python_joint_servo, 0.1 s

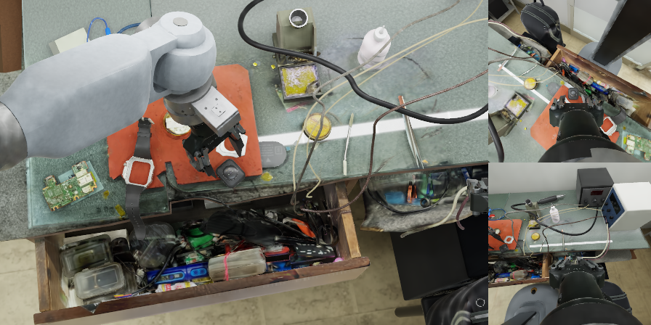R joints 19 -18 -79 132 106 -37 34, 330 -416 143, 47 -4 -88, -9 -100 0, 20. L joints -20 -79 89 -68 -26 -6 63, 441 -52 45, -25 -17 -95, -55 83 0, 53. Camera 134 -34 1132, 27 -4 -96, -15 -99 0
right.servo_j([0.323, -0.322, -1.373, 2.299, 1.856, -0.641, 0.601])
right.gripper.move(0.020)
left.servo_j([-0.352, -1.386, 1.560, -1.186, -0.456, -0.110, 1.105])
left.gripper.move(0.053)

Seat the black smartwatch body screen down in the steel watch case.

left.servo_j([-0.290, -1.386, 1.518, -1.177, -0.394, -0.094, 1.106])
